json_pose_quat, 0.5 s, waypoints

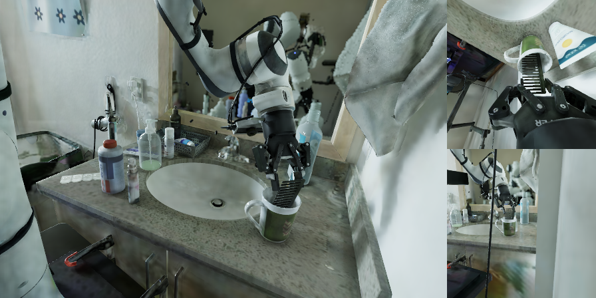R 417 -287 149, -36 -44 -82, 78 -63 0, 59. Camera -48 -370 409, 81 45 -39, 52 -85 10
{"arm": {"position": [0.417, -0.287, 0.149], "rotation": [0.130, 0.862, 0.409, -0.268], "gripper": 0.059}}

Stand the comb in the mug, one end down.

{"arm": {"position": [0.422, -0.292, 0.139], "rotation": [0.142, 0.860, 0.406, -0.274], "gripper": 0.084}}
